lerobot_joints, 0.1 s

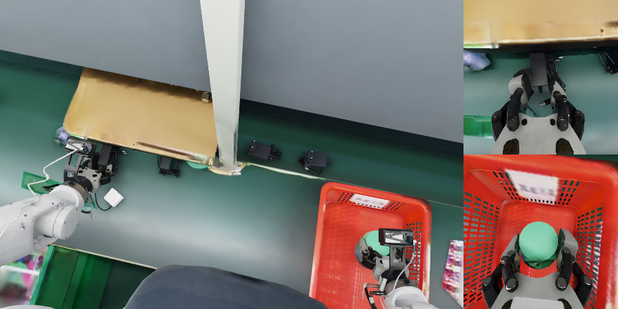R joints -88 15 35 -130 1 23 -17, 301 -359 75, 70 13 -71, 17 -99 -2, 71. L joints 75 -7 -29 -111 6 24 9, 357 404 33, 72 -3 -69, -4 -100 0, 31. Camera 204 -1 1004, 25 6 -97, 22 -98 0
{"right_j1.pos": -87.7, "right_j2.pos": 15.1, "right_j3.pos": 35.4, "right_j4.pos": -129.5, "right_j5.pos": 0.6, "right_j6.pos": 23.1, "right_j7.pos": -16.9, "right_grip.pos": 59, "left_j1.pos": 75.1, "left_j2.pos": -6.9, "left_j3.pos": -28.8, "left_j4.pos": -110.8, "left_j5.pos": 5.6, "left_j6.pos": 23.6, "left_j7.pos": 8.6, "left_grip.pos": 25}

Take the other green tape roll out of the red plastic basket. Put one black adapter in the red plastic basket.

{"right_j1.pos": -84.3, "right_j2.pos": 25.1, "right_j3.pos": 41.5, "right_j4.pos": -132.0, "right_j5.pos": -3.5, "right_j6.pos": 10.0, "right_j7.pos": -9.9, "right_grip.pos": 42, "left_j1.pos": 78.2, "left_j2.pos": -2.0, "left_j3.pos": -26.6, "left_j4.pos": -114.7, "left_j5.pos": 5.5, "left_j6.pos": 22.2, "left_j7.pos": 13.9, "left_grip.pos": 8}
